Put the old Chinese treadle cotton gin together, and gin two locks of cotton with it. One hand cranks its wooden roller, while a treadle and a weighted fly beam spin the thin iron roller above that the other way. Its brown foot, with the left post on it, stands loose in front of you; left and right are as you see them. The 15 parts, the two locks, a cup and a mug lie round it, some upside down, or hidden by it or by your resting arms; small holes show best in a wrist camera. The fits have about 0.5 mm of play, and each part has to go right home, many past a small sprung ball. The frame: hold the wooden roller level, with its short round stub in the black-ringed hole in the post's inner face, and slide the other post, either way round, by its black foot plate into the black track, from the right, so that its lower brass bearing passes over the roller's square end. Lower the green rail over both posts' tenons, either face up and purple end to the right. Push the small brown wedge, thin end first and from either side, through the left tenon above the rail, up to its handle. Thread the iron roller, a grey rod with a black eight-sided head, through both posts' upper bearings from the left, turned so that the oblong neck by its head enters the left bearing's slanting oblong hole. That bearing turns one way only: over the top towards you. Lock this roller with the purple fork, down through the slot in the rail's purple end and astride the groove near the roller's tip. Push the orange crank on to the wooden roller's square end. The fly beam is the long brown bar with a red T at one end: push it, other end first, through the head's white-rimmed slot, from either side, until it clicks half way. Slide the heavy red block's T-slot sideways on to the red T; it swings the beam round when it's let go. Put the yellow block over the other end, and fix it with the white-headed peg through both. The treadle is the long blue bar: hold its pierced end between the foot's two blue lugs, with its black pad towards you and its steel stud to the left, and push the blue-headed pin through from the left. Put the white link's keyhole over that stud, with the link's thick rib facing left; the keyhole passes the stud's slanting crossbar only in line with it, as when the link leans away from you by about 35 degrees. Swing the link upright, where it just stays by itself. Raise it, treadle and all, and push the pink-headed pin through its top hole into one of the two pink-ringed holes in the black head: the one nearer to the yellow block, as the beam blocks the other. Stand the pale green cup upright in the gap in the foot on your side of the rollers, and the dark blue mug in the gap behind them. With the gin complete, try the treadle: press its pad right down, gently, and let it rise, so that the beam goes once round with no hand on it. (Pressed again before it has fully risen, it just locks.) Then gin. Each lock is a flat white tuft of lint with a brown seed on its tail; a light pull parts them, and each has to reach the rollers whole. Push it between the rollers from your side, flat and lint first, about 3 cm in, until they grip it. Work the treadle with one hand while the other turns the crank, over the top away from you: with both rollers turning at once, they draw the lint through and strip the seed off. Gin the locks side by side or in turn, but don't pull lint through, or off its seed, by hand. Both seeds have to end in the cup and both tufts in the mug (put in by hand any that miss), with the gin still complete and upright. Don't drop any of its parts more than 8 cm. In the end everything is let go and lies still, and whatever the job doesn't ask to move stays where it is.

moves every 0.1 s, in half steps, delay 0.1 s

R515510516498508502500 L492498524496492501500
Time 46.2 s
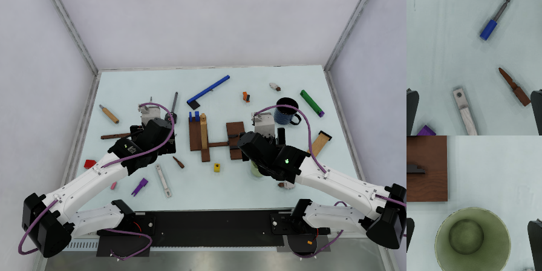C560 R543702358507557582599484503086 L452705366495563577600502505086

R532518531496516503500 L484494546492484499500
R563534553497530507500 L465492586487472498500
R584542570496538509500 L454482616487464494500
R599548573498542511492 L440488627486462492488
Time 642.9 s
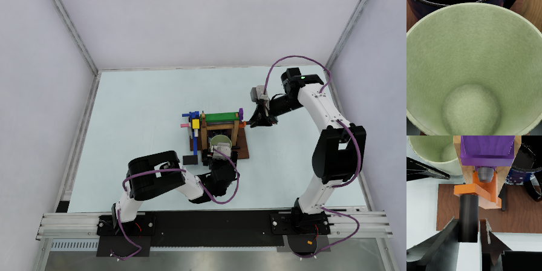C560 R535700377415552493492500600012 L509729373510512599600501490073

L508502511491498494490
L509500506493500495490
L509506504
L507512503
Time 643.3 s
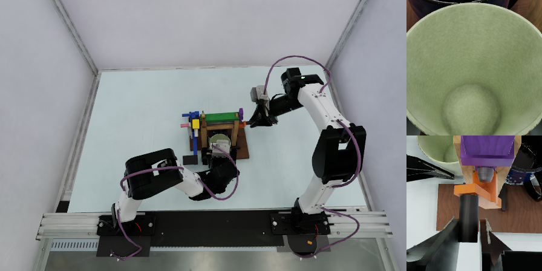C560 R535700377415552493492500600012 L509729374509515598600499491073

L507512503
L507512503
L507512503
L507512503
L507512503
L507512503
L504512501
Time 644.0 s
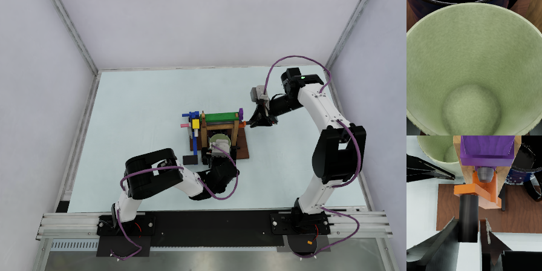C560 R535700377415552493492500600012 L509730374510515598600497491073

L502512500
L500512498
L498512498
L496512499
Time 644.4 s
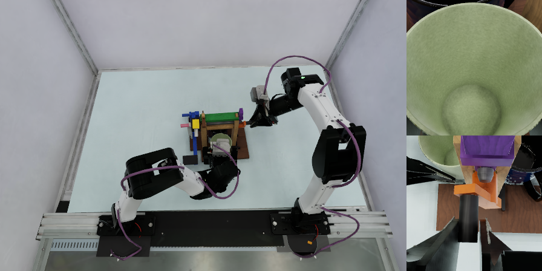C560 R535700377415552493492500600012 L510730374510515598600497491073

L496512499
L495512497
L495512497
L498506498500500502490
L500502500
L500502500500500502514
L502502500500500502514
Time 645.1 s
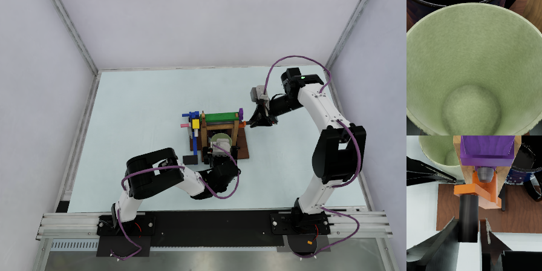C560 R535700377415552493492500600012 L510730375509515598600496491073

L500502500500500502513
L502486502
L507468503504498491500
L507464505506498491500
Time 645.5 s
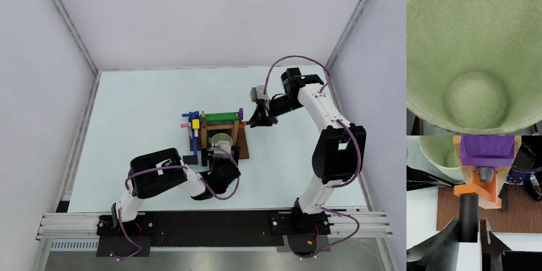C560 R535700377415552493492500600012 L510735374510519598600501490085

L507464505506498491500
L507464505506498491500
L507464505506498491500
L506464489506498491500
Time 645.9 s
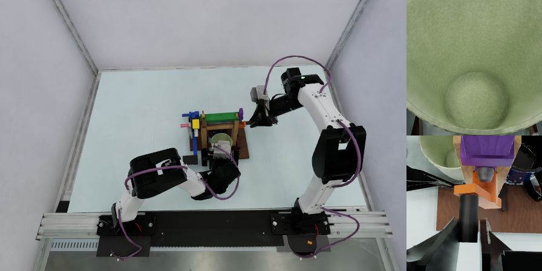C560 R535700377415552493492500600012 L510733374510518598600499490085

L503468473505500493500
L496478458
L492488449
L482500444499498506500
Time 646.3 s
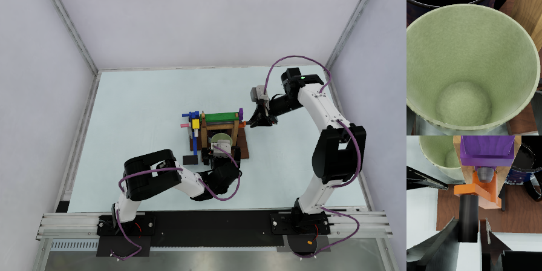C560 R535700377415552493492500600012 L512727371511514598599494489085

L476508447498496509500
L472514450496494511500
L471516453496494511500
L472522456494494513500
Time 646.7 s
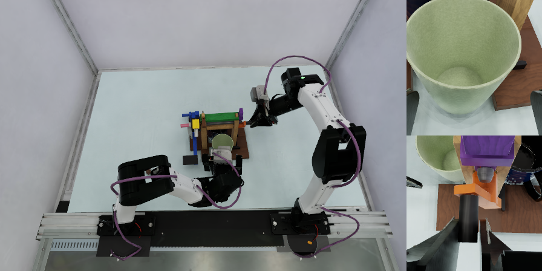C560 R535700377415552493492500600012 L513724363513514598599492488085

L472524458494494513500
L471528463494494513500
L475526464496494511500
L475524466496494509500
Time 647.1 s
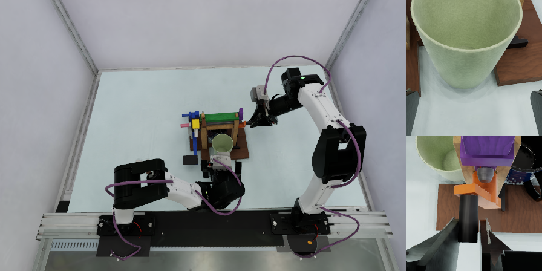C560 R535700377415552493492500600012 L511726357512517598599494489085

L478522468496494509500
L478520469496494509500
L476518472496494509500
L471518473496494509495
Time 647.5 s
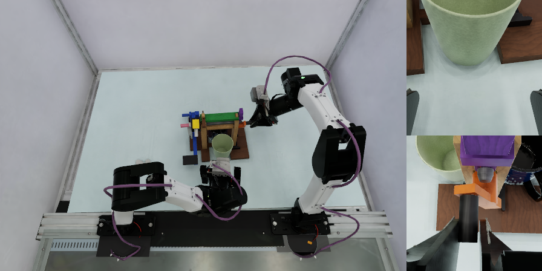C560 R535700377415552493492500600012 L510728353512521597599494489085

L467516474494494509495
L465512476494492509492
L465510478494492509500
L464506480492492510493
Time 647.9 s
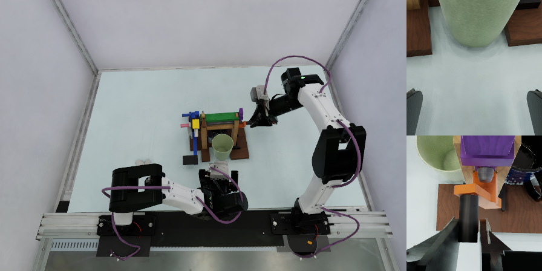C560 R535700377415552493492500600012 L508729349510524596599494492077

L458506481492494512500
L456500482490494512493
L456496482488494512500
L456490482488494512493
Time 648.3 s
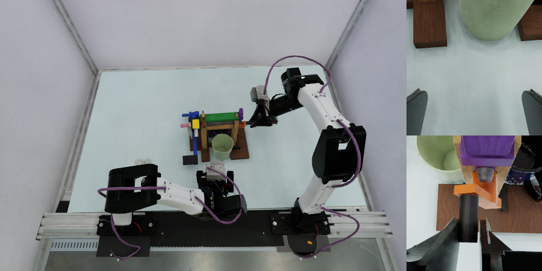C560 R535700377415552493492500600012 L504728348506528596600494495069

L452486484486494513500
L443482486486494515494
L439476489484492515500
L426470493483490515495
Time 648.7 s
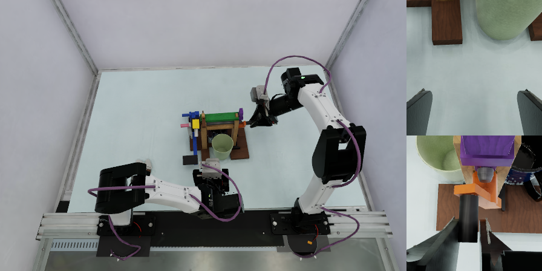C560 R535700377415552493492500600012 L500723346504533594600493498063

L416466497481488518500
L389466506477486519500
L368468514473482521500
L355482517469482522500
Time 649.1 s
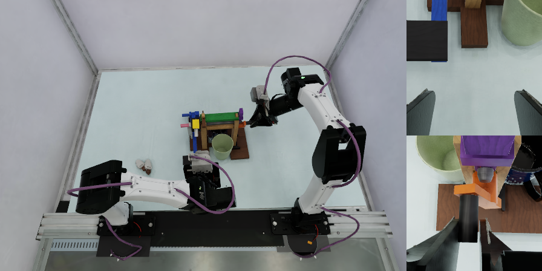C560 R535700377415552493492500600012 L490714348499541591599491505060

L344502513468484526500
L342532505465488529500
L350546501465492529500
L359556498466496525500
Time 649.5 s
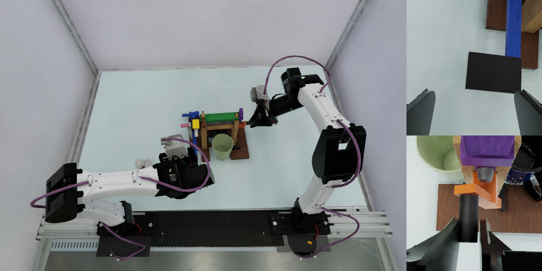C560 R535700377415552493492500600012 L468711352490551586598491517060

L371562495468498522500
L385570493473502517500
L397574495476506513500
L414574496482510512500
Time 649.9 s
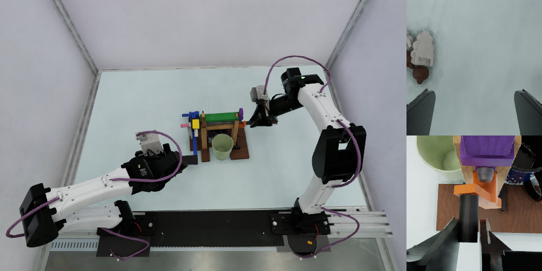C560 R535700377415552493492500600012 L450716353484558580597495524060

L429568499486512511500
L463552499488516510500
L487538498490516510500
L505530495488514510500
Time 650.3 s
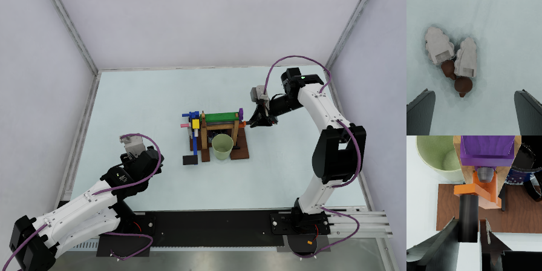C560 R535700377415552493492500600012 L438722354484559579597495523060

L505526493489510508500
L501528492489506508500
L498528490489504508500
L498526490489504508500
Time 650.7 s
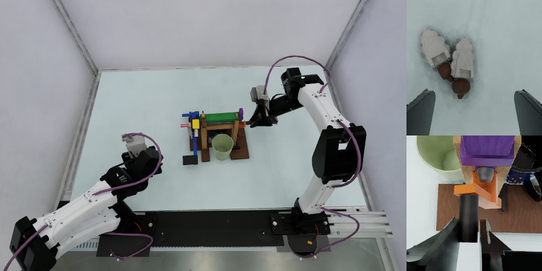C560 R535700377415552493492500600012 L440722354486560579598496520060

L499518492493502505500
L497508496
hold
hold
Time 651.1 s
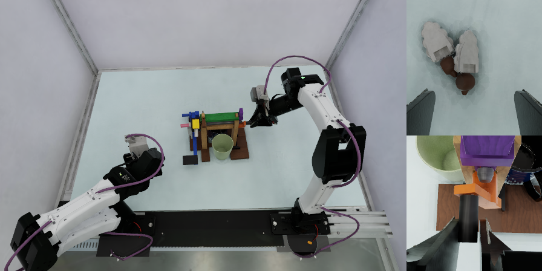C560 R535700377415552493492500600012 L439725353485562577598500519060

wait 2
L492504501
L484510503
L486508503
L491504504
L501496506
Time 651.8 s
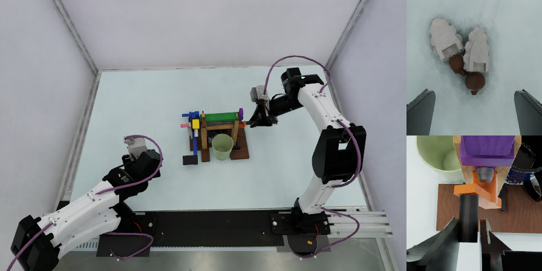C560 R535700377415552493492500600012 L437727352484563576598501519060

L503496506
L501498504
L501498504
hold
